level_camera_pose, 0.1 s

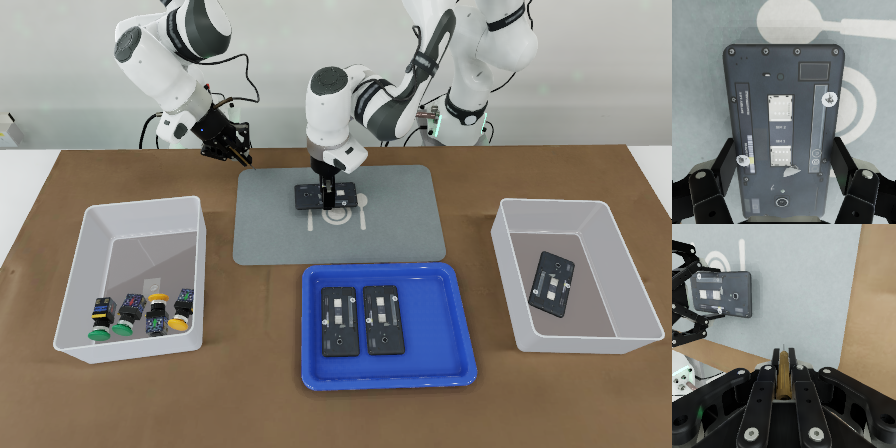R -198 738 712, 47 88 5, -88 47 -9, 11. L -9 828 680, -2 100 3, 9 3 -100, 75. Camera 853, 2 81 58, 100 -2 0
R451684428547588505412547491011 L498707420498600503509503400075

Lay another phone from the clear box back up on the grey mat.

R451684428547588505412547491000 L498707419500600500510500401035
